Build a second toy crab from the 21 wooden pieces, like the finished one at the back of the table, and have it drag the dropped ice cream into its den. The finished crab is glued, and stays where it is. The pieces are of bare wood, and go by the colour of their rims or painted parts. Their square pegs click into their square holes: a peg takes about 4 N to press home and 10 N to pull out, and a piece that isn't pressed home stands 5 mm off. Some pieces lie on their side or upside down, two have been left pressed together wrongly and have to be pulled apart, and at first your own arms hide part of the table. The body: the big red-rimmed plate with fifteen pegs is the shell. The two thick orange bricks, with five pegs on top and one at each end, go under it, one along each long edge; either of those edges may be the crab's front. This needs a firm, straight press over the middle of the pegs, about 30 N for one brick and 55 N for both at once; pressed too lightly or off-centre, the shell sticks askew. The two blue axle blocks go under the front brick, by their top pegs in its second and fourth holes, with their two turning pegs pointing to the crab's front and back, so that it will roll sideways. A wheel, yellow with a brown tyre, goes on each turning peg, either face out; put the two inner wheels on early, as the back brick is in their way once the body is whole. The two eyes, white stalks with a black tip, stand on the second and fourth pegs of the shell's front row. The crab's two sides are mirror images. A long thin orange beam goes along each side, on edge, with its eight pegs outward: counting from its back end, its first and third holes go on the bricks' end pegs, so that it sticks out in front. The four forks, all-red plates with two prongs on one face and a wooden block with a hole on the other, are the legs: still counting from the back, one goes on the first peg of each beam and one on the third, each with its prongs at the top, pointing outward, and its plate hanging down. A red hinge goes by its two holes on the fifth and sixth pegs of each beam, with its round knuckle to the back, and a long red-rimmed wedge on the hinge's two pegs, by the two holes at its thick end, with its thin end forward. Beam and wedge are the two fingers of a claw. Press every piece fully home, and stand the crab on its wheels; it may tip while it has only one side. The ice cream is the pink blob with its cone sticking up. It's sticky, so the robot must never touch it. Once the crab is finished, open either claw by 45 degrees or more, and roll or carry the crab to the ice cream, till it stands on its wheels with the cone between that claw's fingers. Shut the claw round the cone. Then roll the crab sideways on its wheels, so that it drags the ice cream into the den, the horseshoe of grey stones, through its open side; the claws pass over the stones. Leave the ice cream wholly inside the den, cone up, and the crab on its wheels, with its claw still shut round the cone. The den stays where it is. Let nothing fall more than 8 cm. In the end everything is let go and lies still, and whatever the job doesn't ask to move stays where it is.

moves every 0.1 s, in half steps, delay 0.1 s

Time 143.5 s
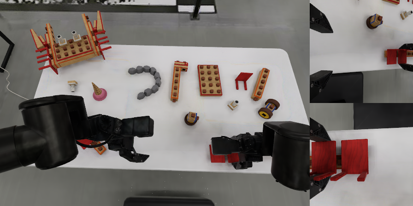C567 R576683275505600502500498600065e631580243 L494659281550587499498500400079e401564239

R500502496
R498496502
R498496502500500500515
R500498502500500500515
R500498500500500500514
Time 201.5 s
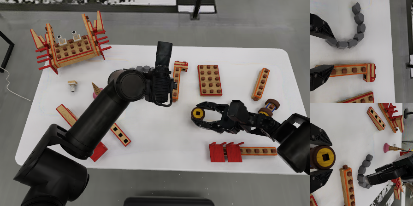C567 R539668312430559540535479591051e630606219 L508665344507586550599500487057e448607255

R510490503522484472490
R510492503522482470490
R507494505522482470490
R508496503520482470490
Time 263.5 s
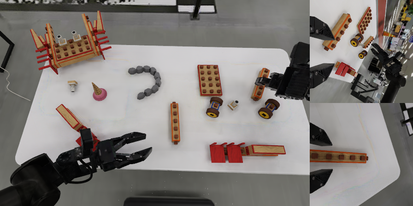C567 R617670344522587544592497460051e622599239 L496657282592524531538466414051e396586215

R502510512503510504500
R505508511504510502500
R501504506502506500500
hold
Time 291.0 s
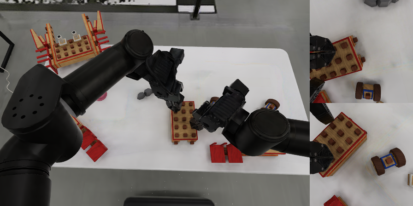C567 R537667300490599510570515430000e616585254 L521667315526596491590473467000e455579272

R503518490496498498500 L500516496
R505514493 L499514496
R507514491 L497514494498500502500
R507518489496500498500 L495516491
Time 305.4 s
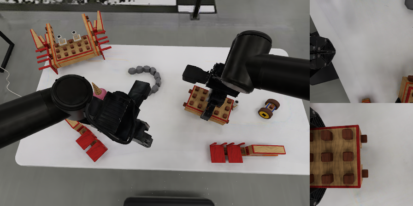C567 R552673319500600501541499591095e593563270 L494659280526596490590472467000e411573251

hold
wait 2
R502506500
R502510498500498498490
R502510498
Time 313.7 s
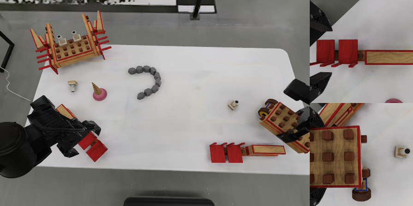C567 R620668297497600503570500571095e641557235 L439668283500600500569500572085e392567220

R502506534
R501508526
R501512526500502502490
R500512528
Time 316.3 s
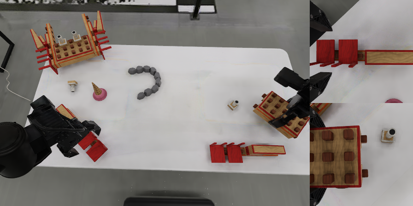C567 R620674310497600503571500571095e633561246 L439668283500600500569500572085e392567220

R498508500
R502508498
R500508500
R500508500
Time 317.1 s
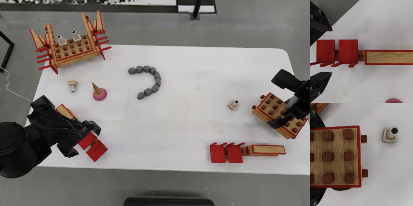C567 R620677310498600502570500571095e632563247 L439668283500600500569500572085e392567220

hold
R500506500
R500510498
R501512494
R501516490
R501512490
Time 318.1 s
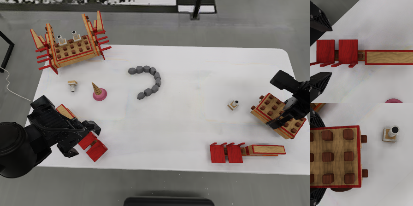C567 R620678310498600503570499571095e632563247 L439668283500600500569500572085e393567221

R502512486
R502512486
R502512486
R502512486
R502512486
R502512486
R502512486
R502512486
R502512486
R502512486
R502512486
R501506492 L500526500
R500498498500500500490 L500546500
R500496500 L499542494
L497534496
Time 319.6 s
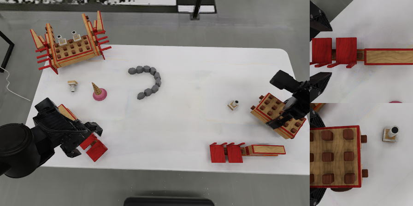C567 R620678310498600503570499572095e632563247 L439674283500600500570500572085e393569222

L498530500
L498528498
L498522500
L498518500
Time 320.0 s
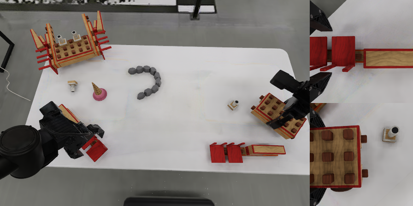C567 R620678310498600503570499572095e632563247 L439679283500600500569500572085e394571224

L498516500
L498514500
L498514500
L498516500
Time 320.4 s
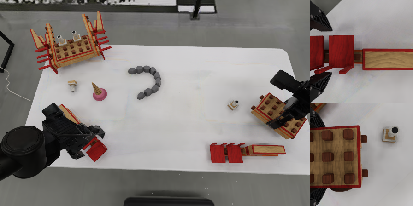C567 R620678310498600503570499572095e632563247 L439683283500600500569500572085e395572225

L498510498500498500460
L498504498500498500460
L500500500500498500460
L500500500500500500460
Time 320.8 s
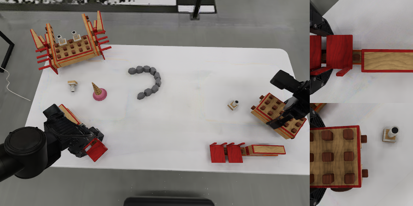C567 R620678310498600503570499572095e632563247 L439684283500600500569500572066e395572226

L500500498500500500460
L500500498500500500460
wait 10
R472474500501494508490 L509466505500504496490
R444446499502486514490 L521432509501506494490
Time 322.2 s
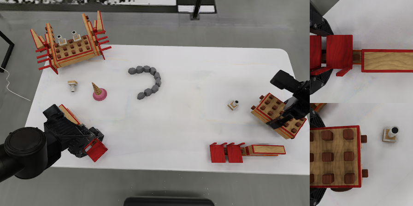C567 R619677310497600502570500572095e632563247 L439684282501600499569500572066e395572225

R431444503504482517490 L531418524505510491490
R429458503504482517490 L537424527505512489490
R431468501504482517490 L535430523503512488490
R451476504502488512490 L526448521505508493490
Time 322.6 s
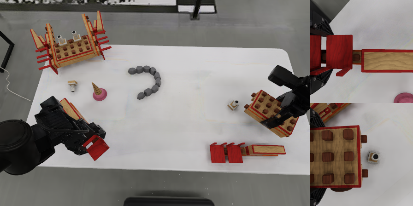C567 R606668309485599502560507579095e634559244 L445670284507600499574495567066e393568223

R451478504502488512490 L524448521505508493490
R439476502504486515490 L530438518503510490490
R427470501506482519490e507506491 L535428527505512489490
R449478502504488513490e507508491 L526446521505508493490
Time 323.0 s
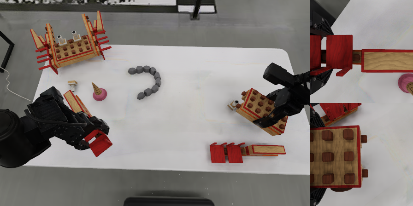C567 R594664309475597502551511585095e635558244 L451660286514599499578489562066e393566223

R447482501504488513490 L528450522505508493490
R436482500506486517490 L538444519503512488490
R426478499508484519490 L545436526506516487490
R450484498504488513490 L529454524505510491490
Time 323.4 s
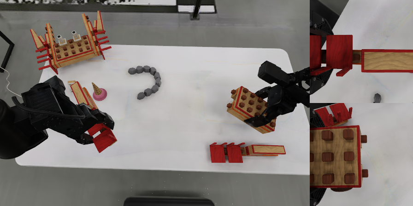C567 R582660309465594503542513590095e635559243 L458650288521598499581483556066e393565224

R446494497504488513490 L535470525507510489490
R434500500508486517490 L549478524510514485490
R420502498510484519490 L559476528510518481490
R450502498506488513490 L535482523507512489490
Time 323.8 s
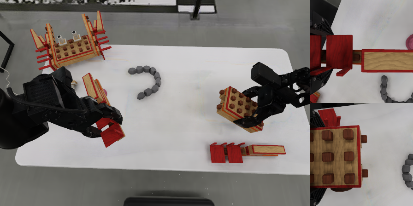C567 R570659309455589503532513594095e635561244 L467644292531595501584473547066e395565227

R448506497506488513490 L533488522507510489490
R437512500508488515490 L549488524510512485490
R424516496510486517490e489540507 L557490525510516483490
R448512497506490513490e494534503 L538494519507512489490
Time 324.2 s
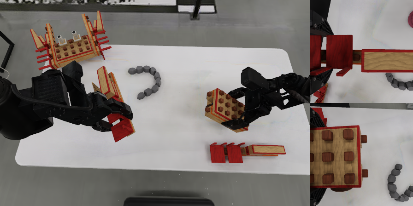C567 R558660308446584503522510597095e633564245 L476642295540592503584462537066e397566232

R446510497506490515490 L536494519507510489490
R435512502510488517490 L548490522508514485490
R424516496510484519490 L558490523508516483490
R448512497506490513490 L536494521507510489490
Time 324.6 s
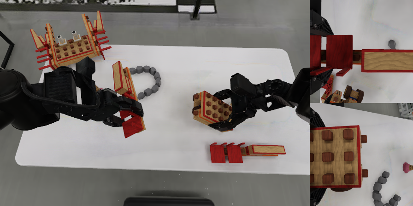C567 R546663308437578503513506599095e631571247 L485642298549587503583452527066e399568237

R448510497506490513490 L538494519507512489490
R436512500510488515490 L554490523510516483490
R424514496510486517490 L563488526510516481490
R456510497507492511490e481534504 L561490528510516481490
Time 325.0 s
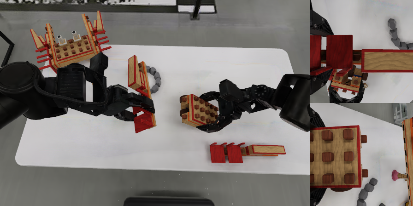C567 R535666308430571502504502600095e626576250 L495641302558581502580442516066e404570243

R486502500e497518496 L563490528510518481490
R498496504 L557490525510516483490e537504541
R498494502 L544500520508510487490e528502532
R498496502 L532510514505508493490
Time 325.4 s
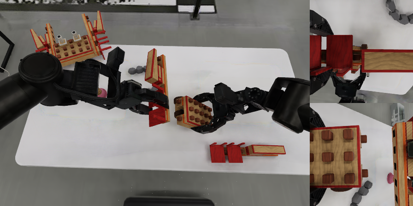C567 R531667308428569501502500600095e624580250 L507640306568573500573432503066e410572250

R498496502 L527512509502506496490
L523508507502504496490
L516504504
L512504503
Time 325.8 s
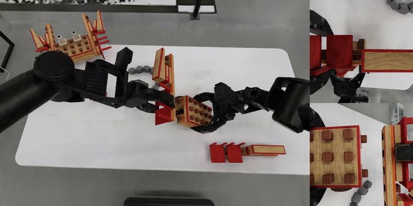C567 R531667308427569502502500600095e624580250 L511642307570571499571430499066e414574253

L514504504
L514506504
L514506502
L514506502
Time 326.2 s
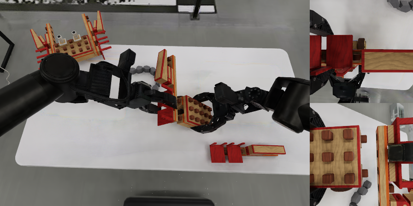C567 R531667308427569502502499600095e624580250 L513644307570571499571430499066e415575254

L510504503
L506500503
L503498504
L504496502
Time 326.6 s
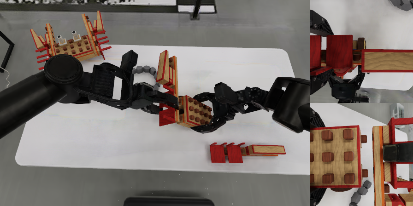C567 R531667308427569502502499600095e624580250 L515645307571571499571429498066e416575255

L504496502
L504496502
L502496502
L502498502
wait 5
L504502500500498498490
L506504501500498496490
L506508497
L506510497
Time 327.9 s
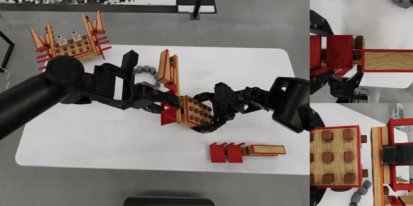C567 R531667308427569502502499600095e624580250 L516645308572570500570428499066e416576255

L506508499
L506508497
L504508499
L504508497
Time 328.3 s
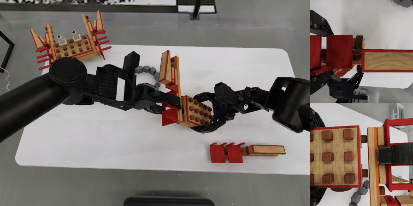C567 R531667308427569502502499600095e624580250 L517646308572569500569428499066e416577255

L506510497
L510514497
R496498498 L509512495
R492496497 L505508495
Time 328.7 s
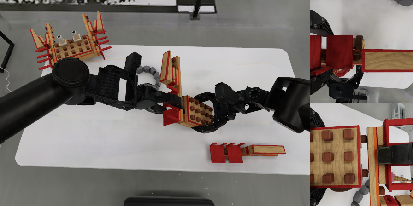C567 R532667308428569502502499600095e625580250 L518647308572569501569428499066e417577255

R492494497 L503506494
R492494497 L503506494
R492494497 L503506492
R492494497 L503506492
R492494497 L503506494
R492494497 L503506494
R492494497 L503506494
R492494497 L503506494
R492494497 L503506494
R492494497 L503506494
R492494497 L503506494
R492494497 L495500493
R492494497 L487494494
R494496499 L484492496
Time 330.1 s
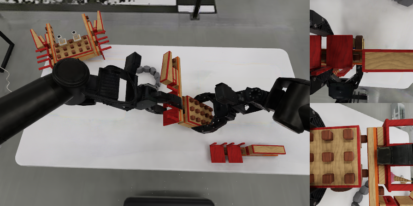C567 R532667308428569502502500600095e625580250 L518647308572569500569428499066e417577255

L490492499
R506504503 L496496500
R510508503 L500502500
R508506503 L504504500
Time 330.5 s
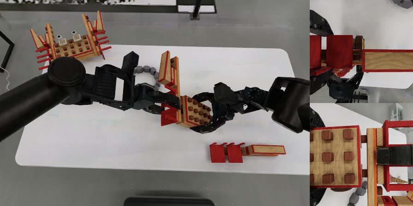C567 R530666307427568501501499600095e624580250 L516646308572569500569428499066e416577255

R506506501 L506506499
R504504499 L506508497
R502504498 L506508497
L508510497
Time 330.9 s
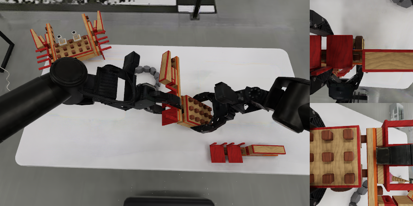C567 R531666308427568502502499600095e624580250 L517647308572570500570428499066e417577255

L511512495
L507508495
L502504496
R496496500 L502502496
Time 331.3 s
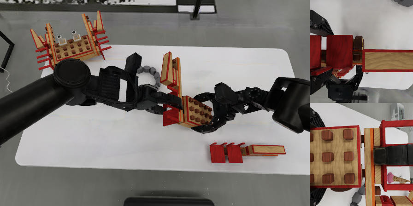C567 R531667308427569502502500600095e624580250 L518648308572570500570428499066e417578255

R498496500 L502502496
L502502496
L502502496
L502502496
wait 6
R494494501 L502504496
R490492503500498502490 L505506495
R486488502 L507508491498502500490
R481484504501498504490 L505508489
R481482504503498504490 L505506489
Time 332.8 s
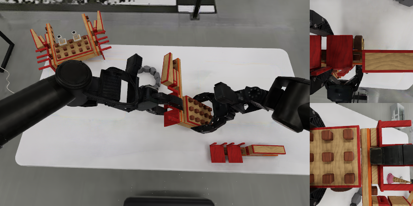C567 R531667307428569501501500600095e624580250 L519649308572569500569428499066e418578256

R477480505503498506490 L506506487
R477480503503498506490 L506506487
R477480503503498506490 L506506487
R481484504 L503500492
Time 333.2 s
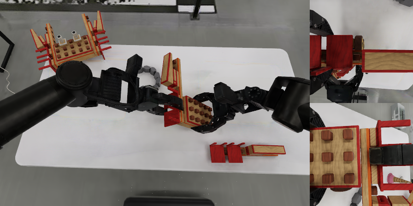C567 R531667308428569501501500600095e624580250 L519649308572569501569428499066e418578255

R486486502501500504490 L500498496
R490490503 L498494502
R496494503 L500496502
R500498502500500502490
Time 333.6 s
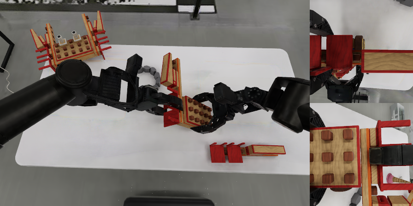C567 R531667307427569501501500600095e624580250 L518649308572569499569428499066e418578256

R504502500
hold
hold
hold
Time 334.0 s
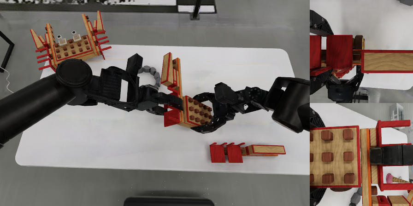C567 R531667308427568501501500600095e624580250 L519649308572569499569428499066e418578256

hold
hold
hold
R508504501496504485490 L500498500502498500517
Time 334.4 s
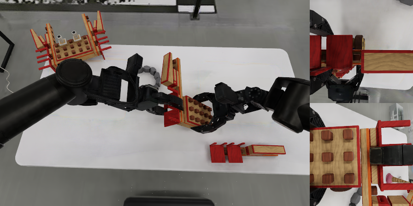C567 R531667308427568501501500600095e624580250 L519649308572569499569428499066e418578256

R516508502494508471490 L500498500502498500517
R520510504495508461490 L500496498500500500515
R524514503493508459490 L500498500500500500506
R526514503493508459490 L484480502
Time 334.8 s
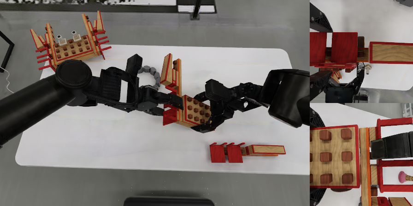C567 R533667308441581501506504600095e622575254 L518649308572570500570428499081e417578255

R528516505495508459490 L468464502
R526514505497508461490 L453450504
R520510502496508465490 L441454507
R518508504497506473490 L449462506
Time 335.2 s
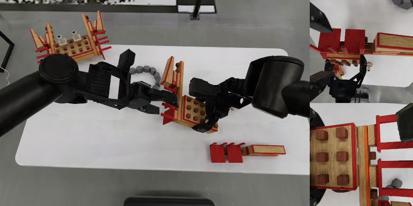C567 R537670308464593499513506599095e613570261 L512642307573569499569427499082e414575253

R521510507499506474490e461502519 L445498501
R525512507500508472490e455504519 L439530490
R517508506499508474490 L431544487
R517506506497506473490 L439550486
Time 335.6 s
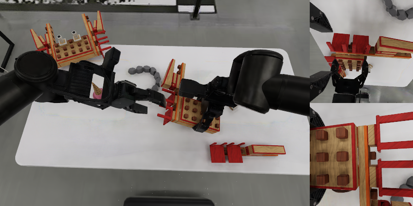C567 R539671308482598499519505598095e604569266 L502641306573569499569427498082e409573249

R521506509499506474490 L445554489
R521508507501506478490 L451552488
R522508505501506480490 L459544491
R520506504500504486490 L472530495
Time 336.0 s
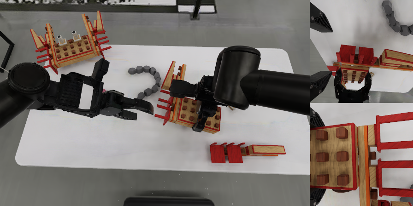C567 R541672308496600498523503597095e595569269 L493649303573569499569427498082e406574245

R518506504500504486490 L476526495e497494496
R522506505500504484490 L474526495e497494496
R518504504500504486490 L472526497
R520504504500504488490 L478522499
